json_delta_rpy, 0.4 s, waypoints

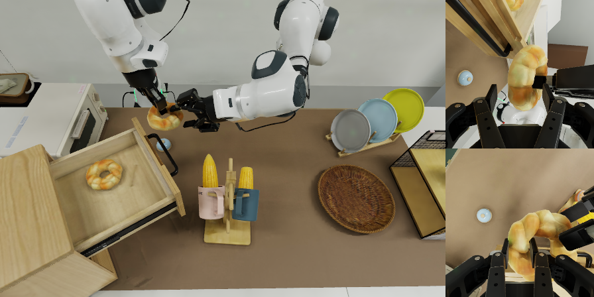R 536 -191 355, -6 20 -98, 80 59 7, 31. L 570 -131 354, -23 -84 -49, -13 -48 87, 64. Camera 1072 -31 892, -59 3 -81, 2 100 2

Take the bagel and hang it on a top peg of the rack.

{"right": {"position": {"x": 0.1, "y": 0.0, "z": 0.1}, "rotation": {"roll": 0.0, "pitch": -0.1, "yaw": 0.0}, "grip": 0.00}, "left": {"position": {"x": 3.2, "y": -3.9, "z": -1.9}, "rotation": {"roll": 0.4, "pitch": 0.0, "yaw": 0.7}}}
